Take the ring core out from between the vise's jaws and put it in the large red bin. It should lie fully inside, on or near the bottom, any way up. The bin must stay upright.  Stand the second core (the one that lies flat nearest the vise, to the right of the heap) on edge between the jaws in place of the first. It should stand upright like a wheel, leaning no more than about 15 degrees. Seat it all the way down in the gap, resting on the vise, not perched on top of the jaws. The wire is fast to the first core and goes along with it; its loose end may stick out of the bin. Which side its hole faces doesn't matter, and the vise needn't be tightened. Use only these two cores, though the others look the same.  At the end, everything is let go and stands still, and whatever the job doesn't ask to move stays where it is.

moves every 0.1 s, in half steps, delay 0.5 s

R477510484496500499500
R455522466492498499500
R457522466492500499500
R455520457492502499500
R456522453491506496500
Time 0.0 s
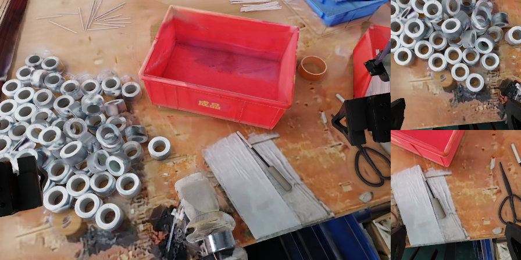C562 R569596306490588547598501519090 L427597278492589545598499519090

R441532443487504496500
R463524455488508498500
R469524456489512496500
R466526451489512496500
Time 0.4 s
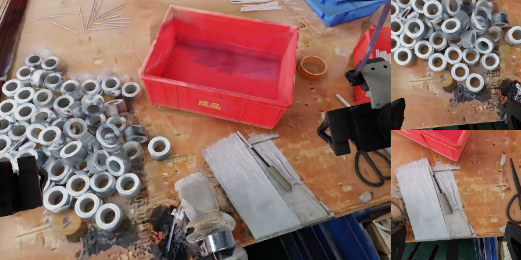C562 R562598302489589544598501522090 L427597278492589545598499519090

R450534440485508495500
R470526452487508496500
R473526457489512496500
R466528453487512494500
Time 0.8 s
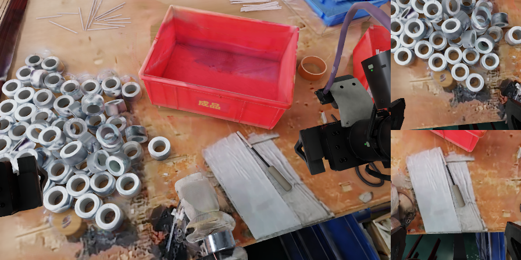C562 R553602296489591540597501524090 L427597278492589545598499519090

R451536442485508491500
R469528458487508492500
R475532461487512492500
R469534456487512492500
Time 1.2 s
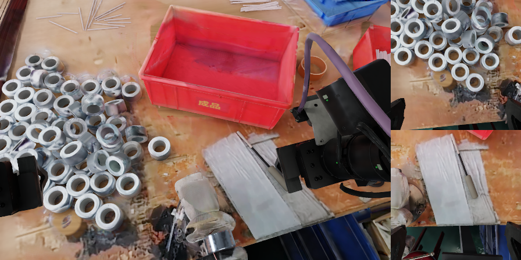C562 R544606290489593535597502525090 L427597278492589545598499519090

R455538445486508489500
R471530458488508490500
R472532462488510490500
R469532460490510490500
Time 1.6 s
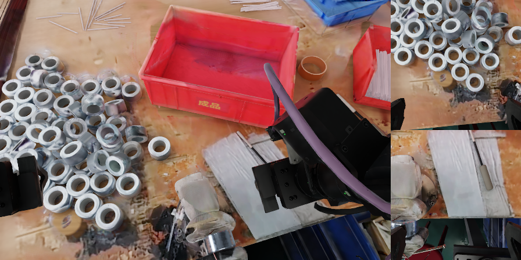C562 R535609283489595530596502526090 L427597278492589545598499519090

R455538447488506490500
R470530462490506490500
R472536466493508493500
R471538468495508495500
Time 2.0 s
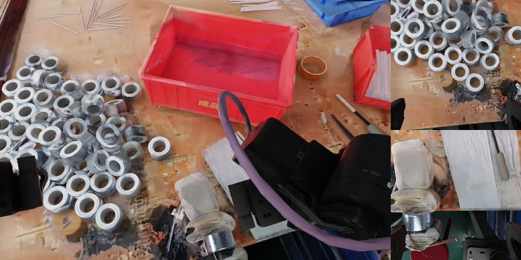C562 R527614276491597524596502526090 L427597278492589545598499519090

R466544461493506495500
R469544468493506495500
R476540475495506495500
R484534479496506497500
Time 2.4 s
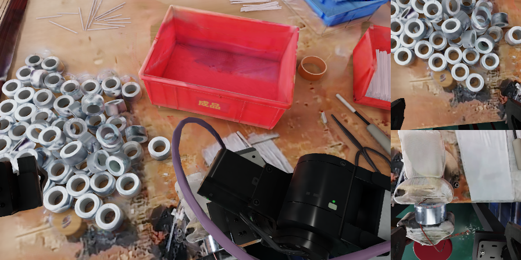C562 R519618270494598520596501527090 L427597278492589545598499519090

R489530480496504497500
R495526483499504496500
R497524485497504495500
R498524487497504493500
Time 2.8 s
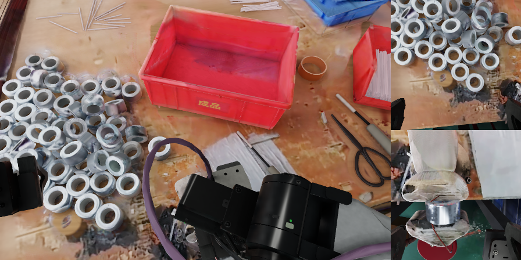C562 R513624266494598518596501526090 L427597278492589545598499519090

R500524488497502493500
R501524486497502493500
R502520486499502494500
R506516489499502494500
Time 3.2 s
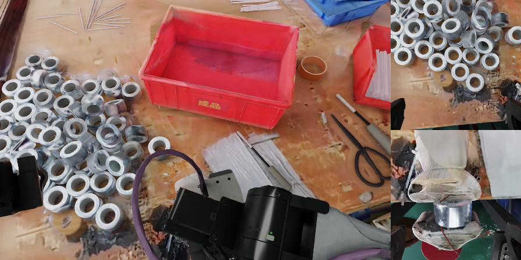C562 R510628264493598518597502526090 L427597278492589545598499519090

R510512492499502494500
R511510494497502491500
R513508494497500491500
R513508494497500491500
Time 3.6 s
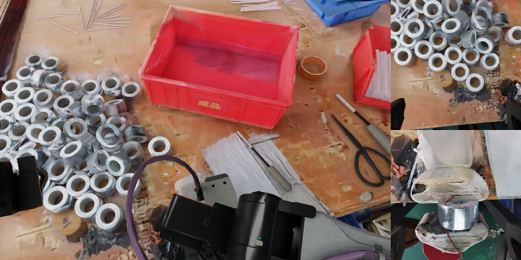C562 R508630263493598517597502525090 L427597278492589545598499519090

R513506494499500492500
R511506496499500494500
R511504496
R508504499
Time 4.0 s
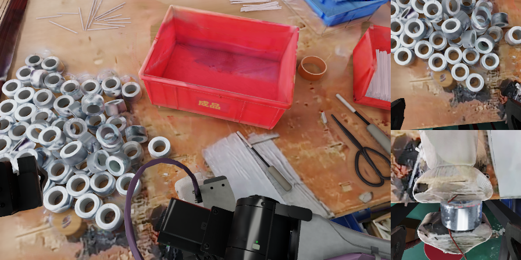C562 R508631262493598517597503525090 L427597278492589545598499519090

R506502501
hold
hold
hold
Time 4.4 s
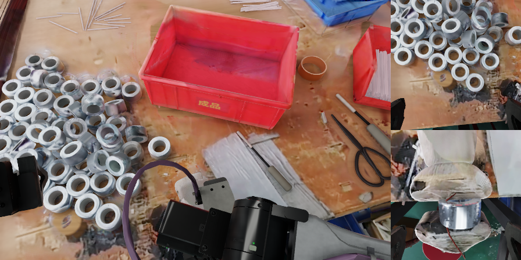C562 R509631262495598517597501525090 L427597278492589545598499519090

hold
R500522500500500500493
R503544496500500500493
R500540498
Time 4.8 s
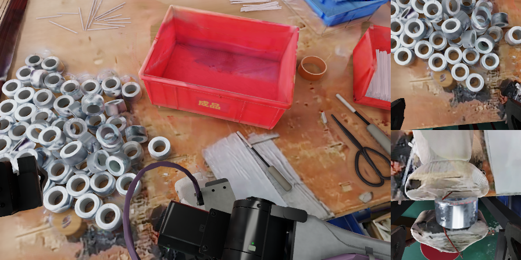C562 R509632261496599516597500525090 L427597278492589545598499519090

R490536500503500507500
R479530502504498511500
R481524503504498509500
R481522503503500509500
R481518507503500509500
R483522505503500509500
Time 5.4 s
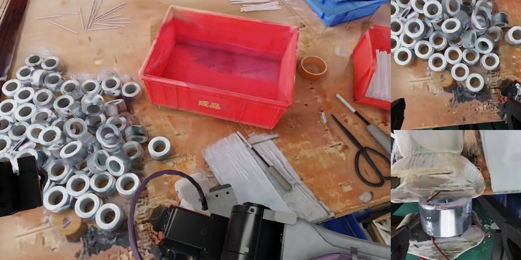C562 R512639261500599515597496525083 L427597278492589545598499519090

R485516503503500507500
R485512505503500507500
R485512505503500507500
R487516506
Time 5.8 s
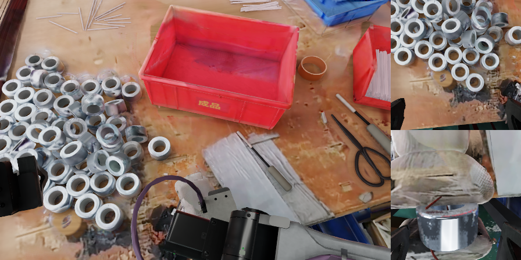C562 R512643260499599516597497525083 L427597278492589545598499519090

R489518504
R487514506
R487508506501500504460
R487504504501500504460
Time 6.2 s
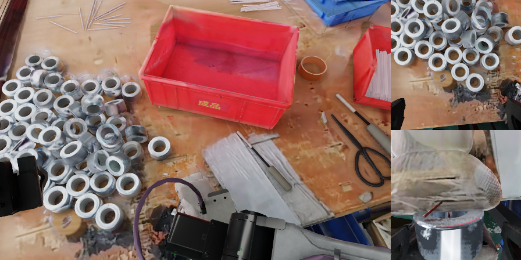C562 R511646260498599516597498525083 L427597278492589545598499519090

R488502500499498506460
R488502500499498504460
R488502500499498504460
R488502500499498504460
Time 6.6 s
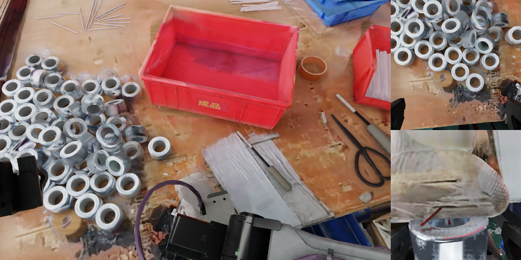C562 R512648261498599517597497525064 L427597278492589545598499519090

R490502500
R492502501
R492502501
R492502501
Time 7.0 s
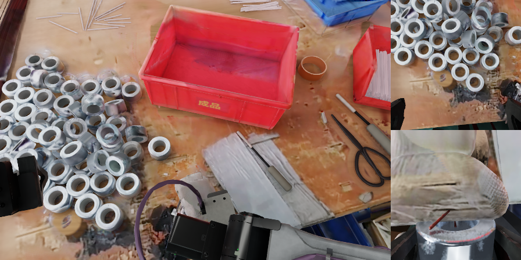C562 R511648261498599517597498525060 L427597278492589545598499519090

R492502501
R492502501
R492502501
R492502501
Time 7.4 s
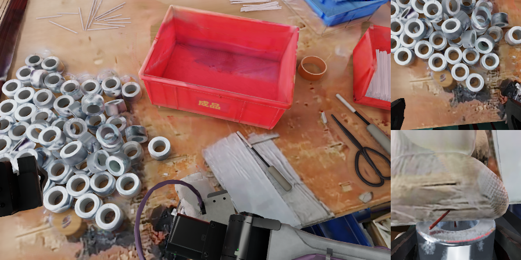C562 R511648261498599517597498525060 L427597278492589545598499519090

R492472501
R492442501
R492406501
R492374501
R498348514503500507490
R505336527507502507490
R519364550509502506490
R539402566511500498490
R549434576509498494490
R539452554509496494490
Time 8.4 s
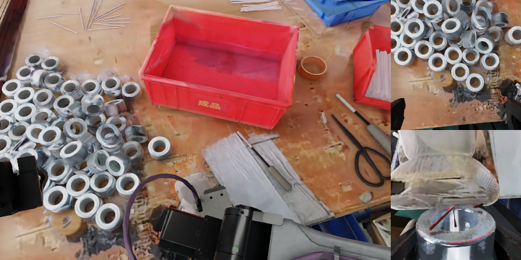C562 R509636261498599515597498526060 L427597278492589545598499519090

R525460561513494498490
R521464573516492503490
R521468589517494505490
R514466578517494507490
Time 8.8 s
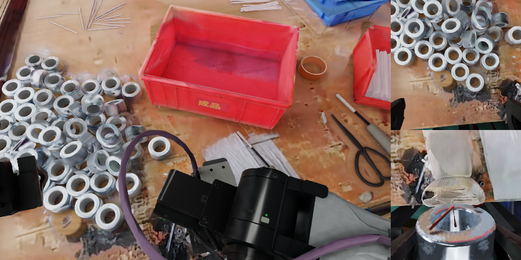C562 R509621270494598517597502523060 L427597278492589545598499519090

R506464578519492509490
R503464586521492510490
R505464598523492510490
R503462584520494512490
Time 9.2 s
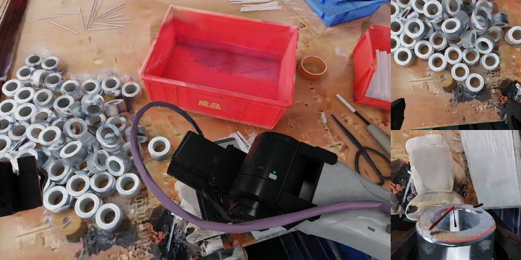C562 R514620279498598518597498523060 L427597278492589545598499519090

R502460582522494512490
R500458587522492512490
R500458600524494512490
R499458585522496512490
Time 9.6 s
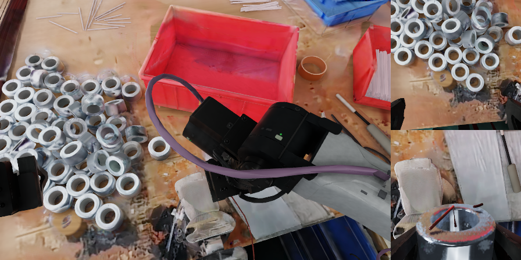C562 R517621291498598521597497524060 L427597278492589545598499519090

R497458587524494512490
R498454589524494512490
R500452604526494515490
R498452589526496515490
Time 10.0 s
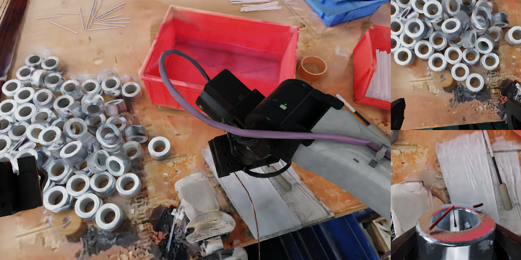C562 R519622302497597524597497525060 L427597278492589545598499519090

R498452591526494513490
R497450593526494513490
R495448605528494515490
R494448590526494515490
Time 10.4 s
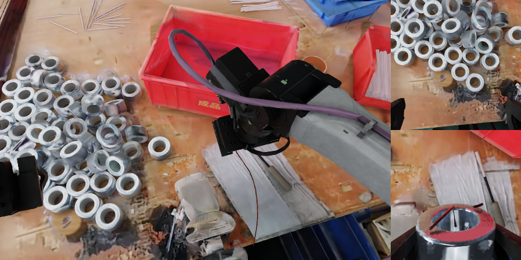C562 R521623313496596527597497526060 L427597278492589545598499519090

R499446593528496513490
R499442597528494513490
R499442609530494514490
R494442592528494515490
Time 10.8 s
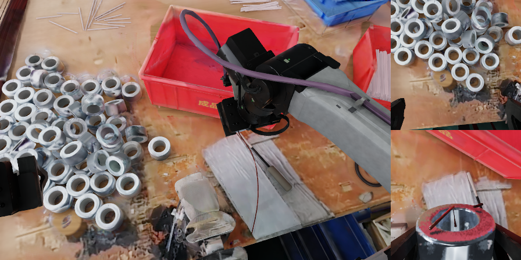C562 R523625324494595531596497527060 L427597278492589545598499519090

R501442594530496514490
R501440596530496514490
R500436612532496514490
R497434597530496514490
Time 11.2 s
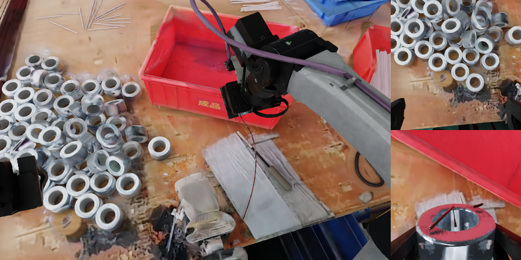C562 R525626336493594534596498527060 L427597278492589545598499519090

R501438598530496514490
R501442598530496512490
R501444608530496512490
R500442589528496511490
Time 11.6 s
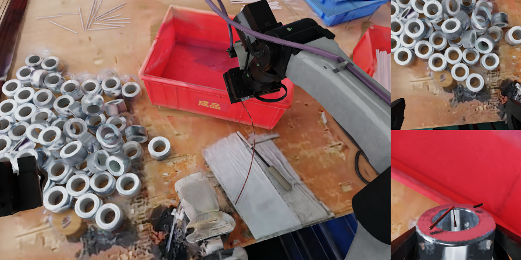C562 R527627347491593537596498528060 L427597278492589545598499519090

R501458584525496511490
R500470579523496510490
R494480588523496510490
R495472572521496508490
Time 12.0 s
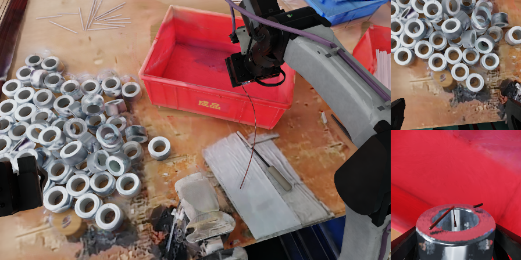C562 R528629360489591541596499528060 L427597278492589545598499519090

R493484560519498507490
R491492547515498507490
R488502547513498506490
R487492548517498507490
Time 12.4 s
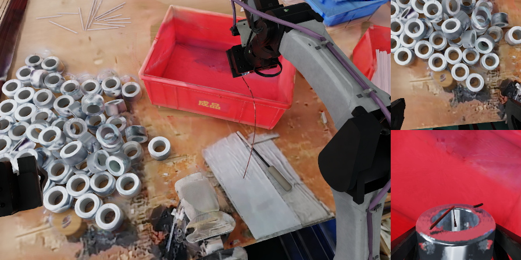C562 R530634369489590542596499528060 L427597278492589545598499519090

R490500547515498507490
R490502545515498507490
R490510547515498507490
R490498545515500507490
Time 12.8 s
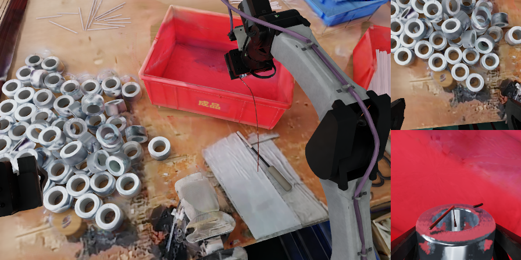C562 R530644373490592538596499529060 L427597278492589545598499519090

R491496541515500507490
R491486541517500507490
R490476543519500509490
R491476541519500509490
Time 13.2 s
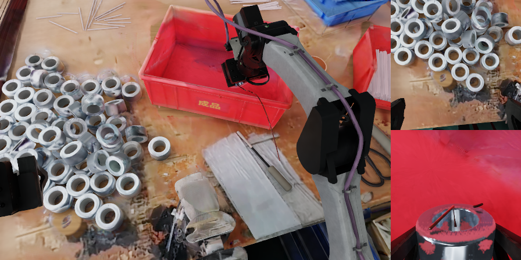C562 R529655374491594534596499529060 L427597278492589545598499519090

R491478537515500507490
R494478533515500507490
R494484531513500506490
R495490530513500506490
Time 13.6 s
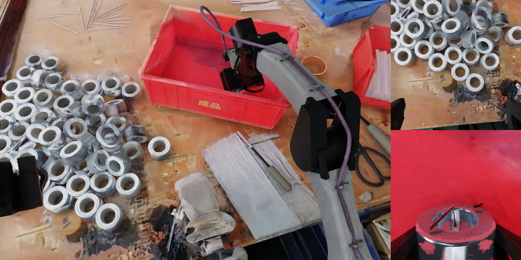C562 R529664375492595531596499529060 L427597278492589545598499519090

R495494530513500506490
R495500528513500506490
R495506526511500506490
R498506522509500506490
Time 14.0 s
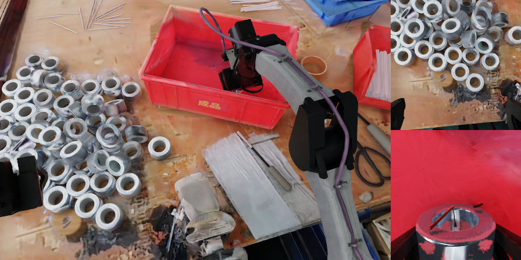C562 R529664376491594532596499530060 L427597278492589545598499519090

R498504520507500505490
R499506518507500505490
R499506518507500505490
R499506518505500505490
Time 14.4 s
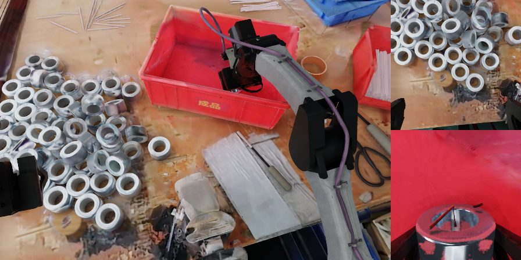C562 R528664377491594534596499529060 L427597278492589545598499519090

R499504516505500505490
R499504516505500505490
R499504516506500503490
R499506514
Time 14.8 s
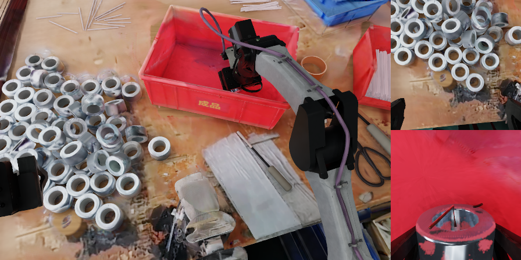C562 R528664377490593535596499529060 L427597278492589545598499519090

R500506512
R501504508
R501504506
R501506504
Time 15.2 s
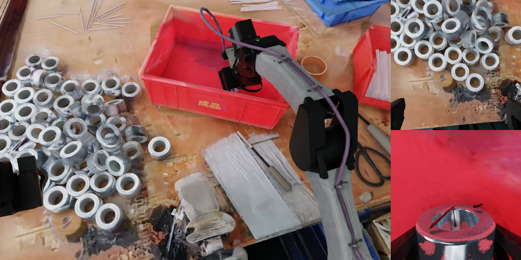C562 R528664378490593536596499529060 L427597278492589545598499519090

R502506502
R502506502
R502504500
R502506500
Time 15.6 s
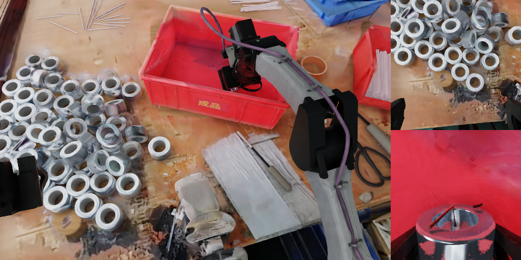C562 R528664379489592537596499529060 L427597278492589545598499519090

R502506500
R502506498498500500523
R502504498498500500523
R502504498498500500520
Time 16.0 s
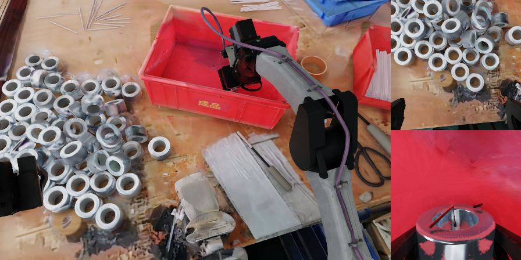C562 R528664380489592538596500530060 L427597278492589545598499519090

R501492492
R497478493
R497476493
R498444489
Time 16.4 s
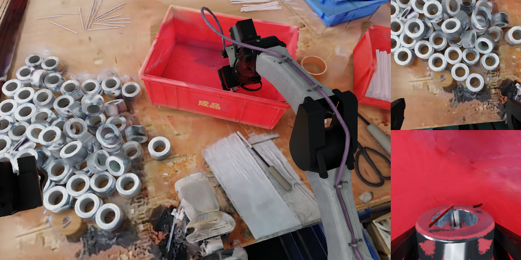C562 R528666380489592538596500529081 L427597278492589545598499519090

R500412488
R500368488509496506508
R498334489517492509508
R498358489517492509500
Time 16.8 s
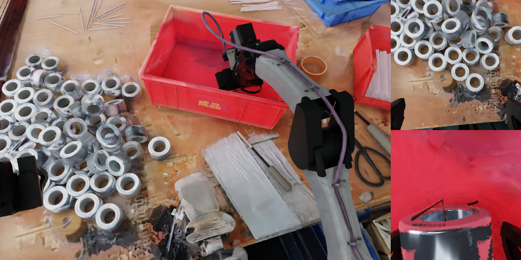C562 R529668380489592537596500529081 L427597278492589545598499519090

R496356487519488509500
R499366484518486511500
R490368466518480515500
R480358454521474518500
